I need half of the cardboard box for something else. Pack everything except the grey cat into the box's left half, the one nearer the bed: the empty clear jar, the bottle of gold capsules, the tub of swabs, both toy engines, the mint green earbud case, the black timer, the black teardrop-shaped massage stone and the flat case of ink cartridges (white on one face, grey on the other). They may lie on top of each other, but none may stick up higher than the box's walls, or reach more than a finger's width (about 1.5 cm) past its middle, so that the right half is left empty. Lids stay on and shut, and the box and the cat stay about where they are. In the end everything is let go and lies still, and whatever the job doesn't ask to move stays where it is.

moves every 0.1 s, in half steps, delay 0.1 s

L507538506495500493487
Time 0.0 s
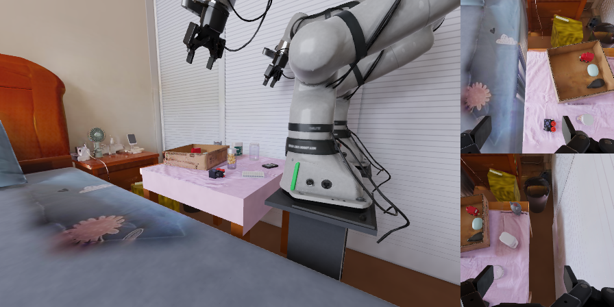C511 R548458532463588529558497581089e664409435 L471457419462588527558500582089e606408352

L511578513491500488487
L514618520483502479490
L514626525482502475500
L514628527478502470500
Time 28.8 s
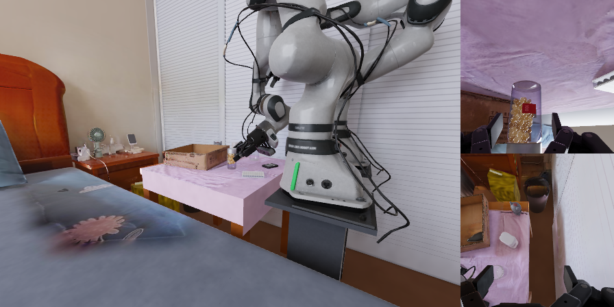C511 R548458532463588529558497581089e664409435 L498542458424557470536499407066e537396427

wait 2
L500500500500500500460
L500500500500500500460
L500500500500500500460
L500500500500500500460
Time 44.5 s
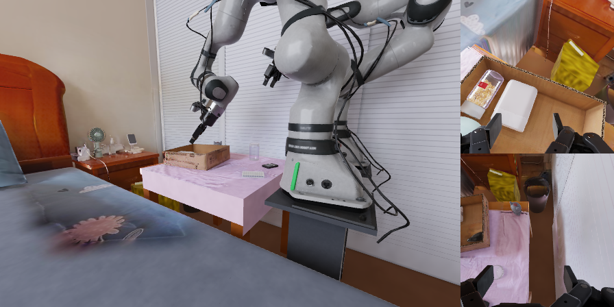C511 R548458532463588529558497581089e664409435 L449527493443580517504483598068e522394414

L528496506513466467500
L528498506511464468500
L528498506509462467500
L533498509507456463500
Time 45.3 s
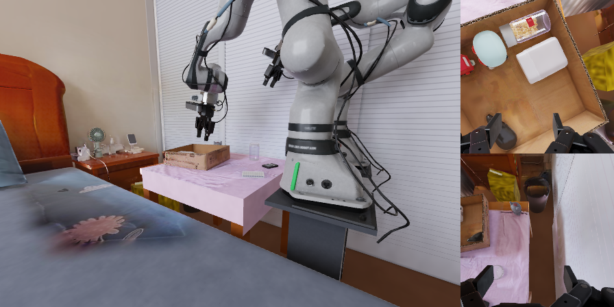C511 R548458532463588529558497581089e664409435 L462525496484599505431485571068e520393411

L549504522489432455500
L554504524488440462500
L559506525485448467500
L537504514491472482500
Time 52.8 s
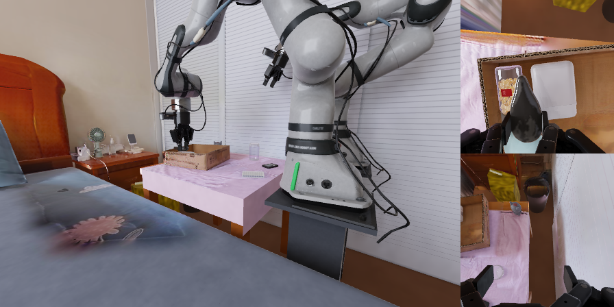C511 R548458532463588529558497581089e664409435 L440536477501600501549499587041e504401405

L491520499
L496512500
L498504501
hold
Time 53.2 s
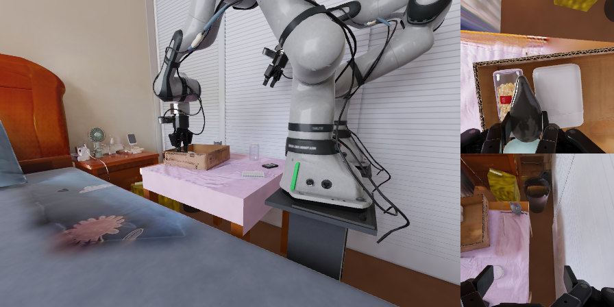C511 R548458532463588529558497581089e664409435 L439540477501600501550499587041e502403406

hold
hold
hold
L500500500498500501514
L500500500498500501505
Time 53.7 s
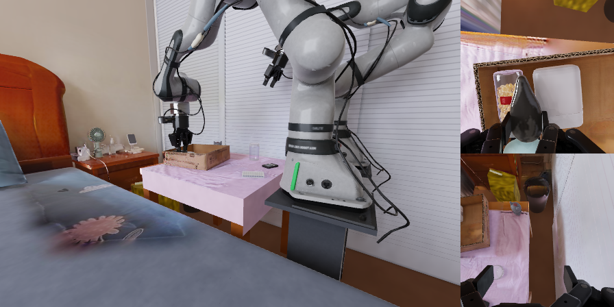C511 R548458532463588529558497581089e664409435 L439540477500600501550499587041e502402406

L507460502500500500505
L512422504
L560410511506530487500
L605432522512558476500
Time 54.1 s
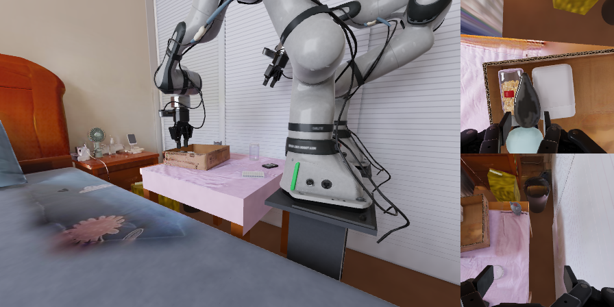C511 R548458532463588529558497581089e664409435 L441530478501600501554499584045e506399404

L620478527525570469500
L606494524530574471500
L598500522535576474500
L596496527536574476500
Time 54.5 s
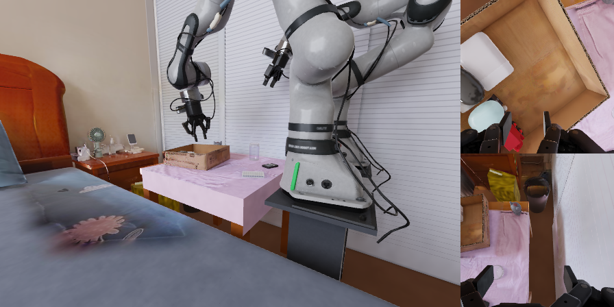C511 R548458532463588529558497581089e664409435 L461524483520598509584478550045e511394400

L594496526542572480500
L591498525546570480500
L590498523553566482500
L588496524556566483500
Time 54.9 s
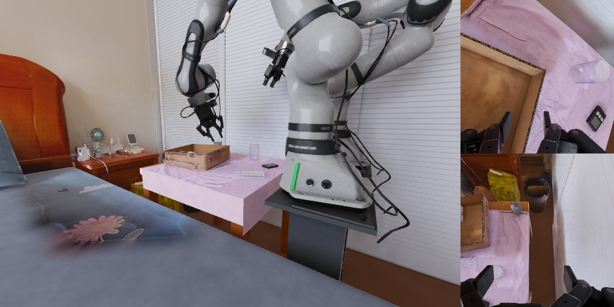C511 R548458532463588529558497581089e664409435 L484524489545587520589458481045e507395394

L591494525559562486500
L596494527562558489500
L603494529565552492500
L608496529565548492500
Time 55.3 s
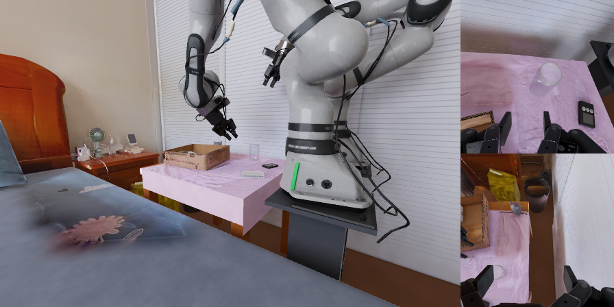C511 R548458532463588529558497581089e664409435 L504523494564571529563472428045e497402387

L594496526551534493500
L578496524537522496500
L539496513520510501500
L510496505
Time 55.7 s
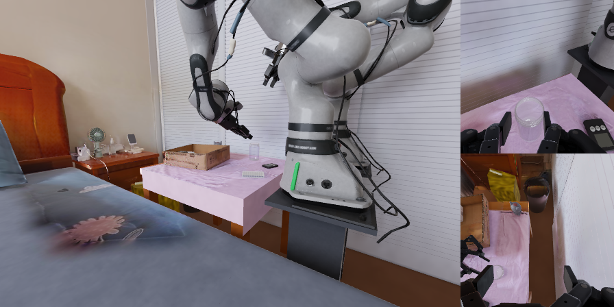C511 R548458532463588529558497581089e664409435 L522523499575557534543498410045e487412382

L491496499
L497496499
hold
hold
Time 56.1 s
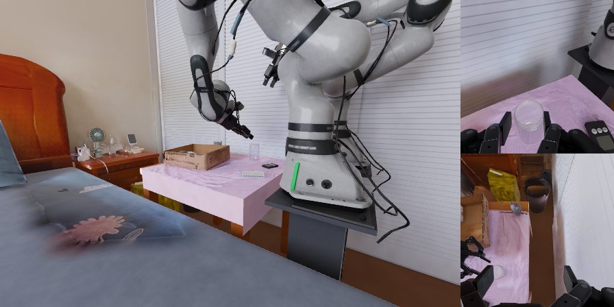C511 R548458532463588529558497581089e664409435 L523523499574557535543499410045e487412382

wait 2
L511526506500500500534
L521556511500500500534
L532578516500500500531
L528576517500500500521
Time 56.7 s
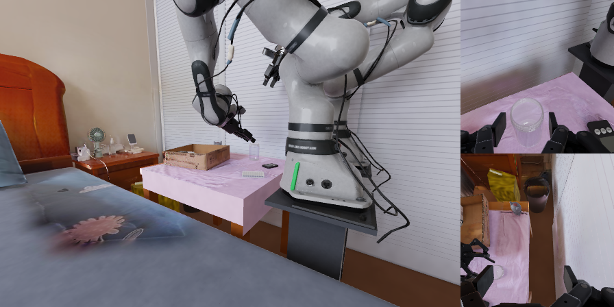C511 R548458532463588529558497581089e664409435 L526530500575557534543498410063e485416385

L516556513501500502511
L512542510
L511528506
L508524505
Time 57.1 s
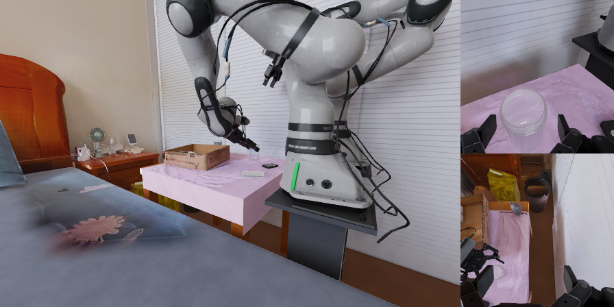C511 R548458532463588529558497581089e664409435 L530541502574558534543499410080e480423391

L501512504
L499504503
hold
hold
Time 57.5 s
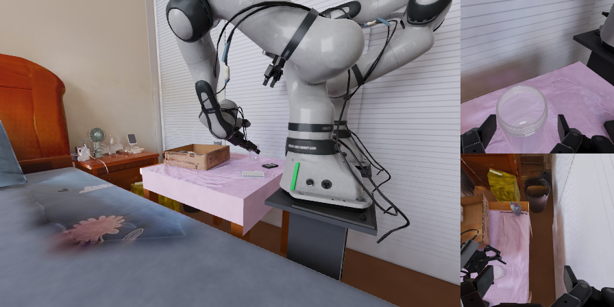C511 R548458532463588529558497581089e664409435 L531543502574558534543499410080e480425393

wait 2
L500500500500500500460
L500500500500500500460
L500500500500500500460
L500500500500500500460
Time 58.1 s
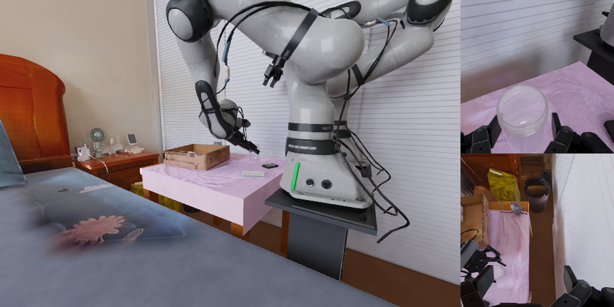C511 R548458532463588529558497581089e664409435 L531543502574558534543499410060e480425392

L498474501500500500460
L497448499500500500460
L484422491474490495460
L470416484450478491460
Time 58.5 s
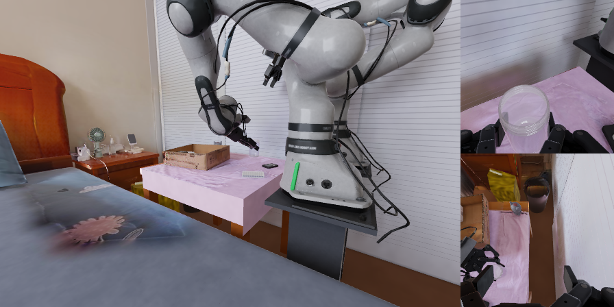C511 R548458532463588529558497581089e664409435 L530536503574558534544495411053e483420391

L458432486445476496490
L455454489447474497490
L473488491471484496490
L491500499494498496490
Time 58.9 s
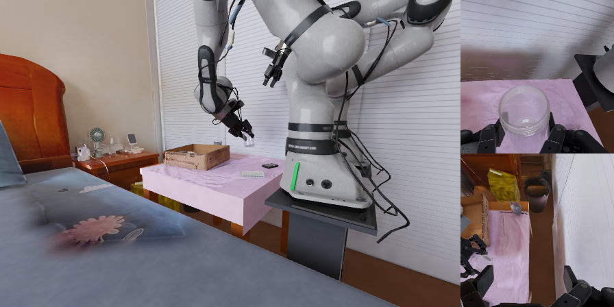C511 R548458532463588529558497581089e664409435 L522524500571566524558464427053e496404393

L504504500
hold
hold
hold
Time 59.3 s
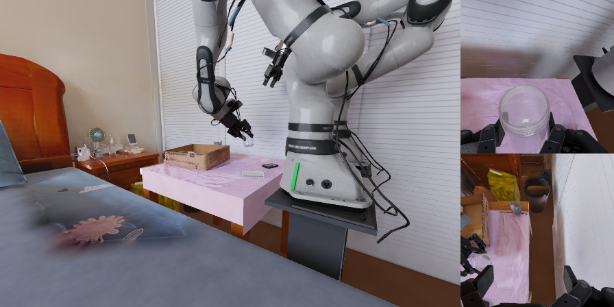C511 R548458532463588529558497581089e664409435 L521524499572565523558462428053e496404394

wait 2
L469496491468482500490
L437492481435464499490
L419488480424458503490
L426496481422454504490
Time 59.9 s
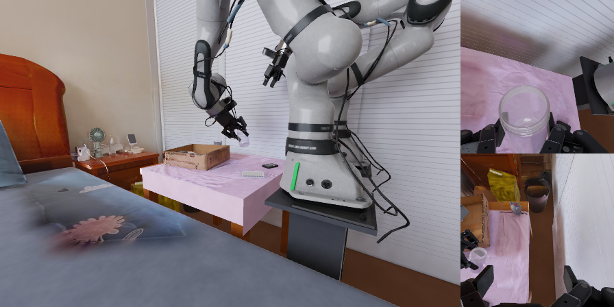C511 R548458532463588529558497581089e664409435 L513523497568571515569443455053e500401398

L428510474423450506490
L422506476422450509490
L421500479424450514490
L424502480425450518490
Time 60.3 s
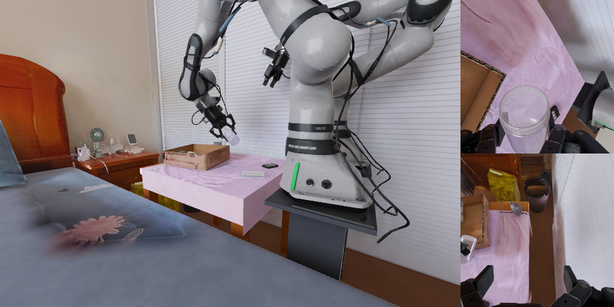C511 R548458532463588529558497581089e664409435 L497523492562579496578440520053e503401407

L423504478428446523490
L420504475428446525490
L413504474432446528490
L406508472433446532490
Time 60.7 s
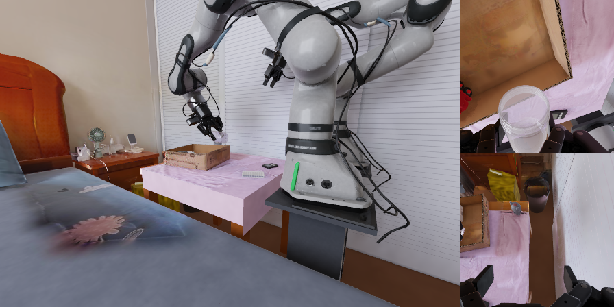C511 R548458532463588529558497581089e664409435 L483523487554582479567473569053e503406415

L423546472447458529490
L449578473459468522490
L485594482481484512490
L498578490
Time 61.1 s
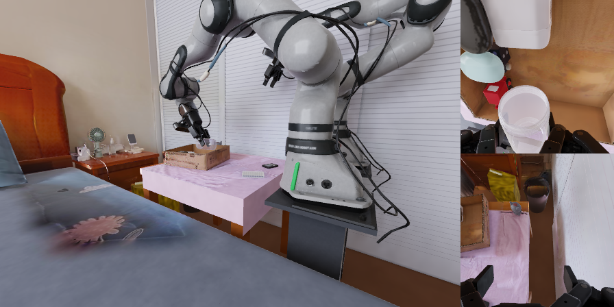C511 R548458532463588529558497581089e664409435 L468534480547580462540520590053e499418424

L505546492
L503532490
L498528490
L495524487
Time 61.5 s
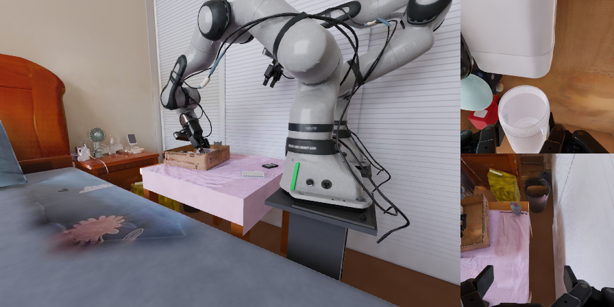C511 R548458532463588529558497581089e664409435 L468543479546580462539520590053e497422426

L496514491
L499504496
hold
hold
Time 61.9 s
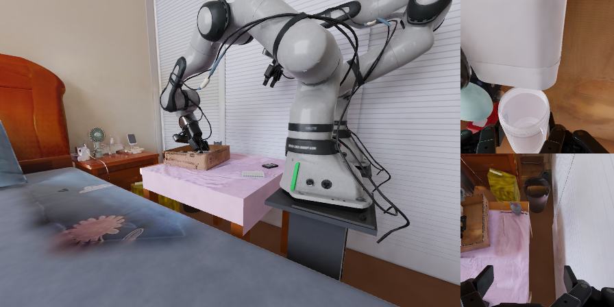C511 R548458532463588529558497581089e664409435 L468546477546580462539520590053e497422426

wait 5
L500502500500500500514
L500500500500500500505
L497464510500500500505
L495426519
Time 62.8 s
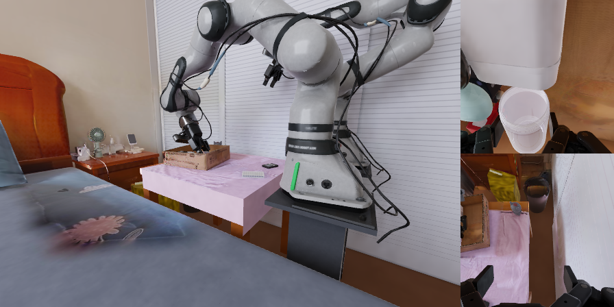C511 R548458532463588529558497581089e664409435 L468545477546580462539520590059e497421425

L513392506503494503500
L533392485507490506500
L560444445512488508500
L568490427512486510500
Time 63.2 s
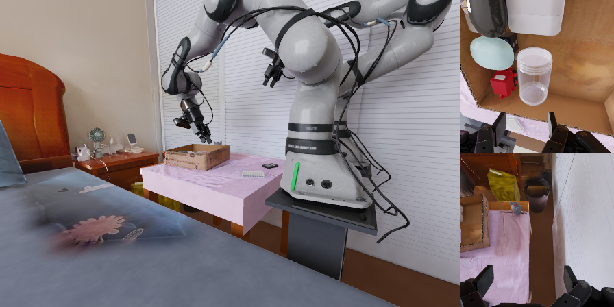C511 R548458532463588529558497581089e664409435 L471525477544583466535519592058e505408419

L580524413514484509500
L579520416517484511500
L581510409518482513500
L585510403518482514500
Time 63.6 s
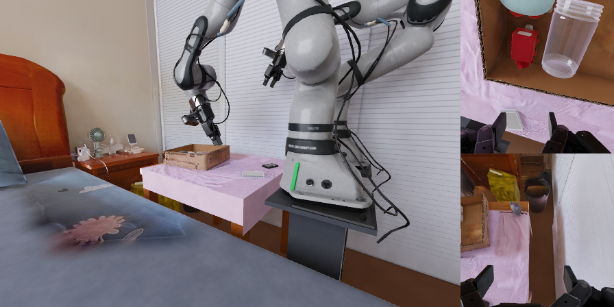C511 R548458532463588529558497581089e664409435 L486527459541589480523512597058e521391405

L584516406518482513500
L581514411516484509500
L566510427512490504500
L554508439510492503500
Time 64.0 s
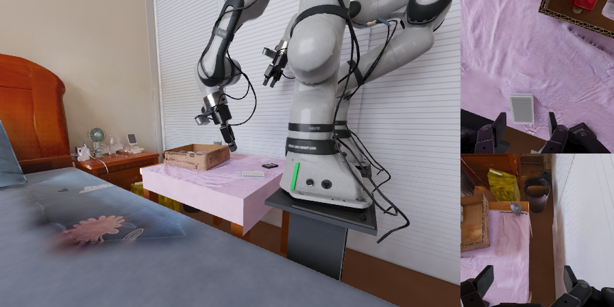C511 R548458532463588529558497581089e664409435 L503530439535593494511502599058e542382392

L526504473505496502500
L507500495
L497498510
L500500504
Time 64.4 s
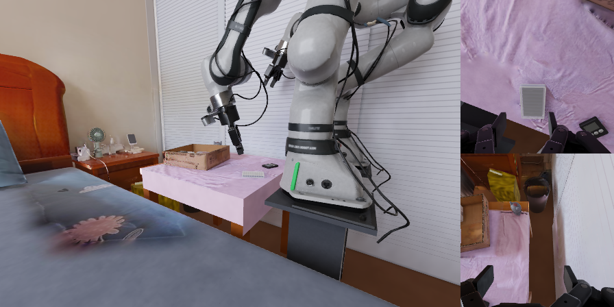C511 R548458532463588529558497581089e664409435 L508531433534594498508499600058e551381387

hold
hold
hold
L511530502500500500520
L522560500500502500520
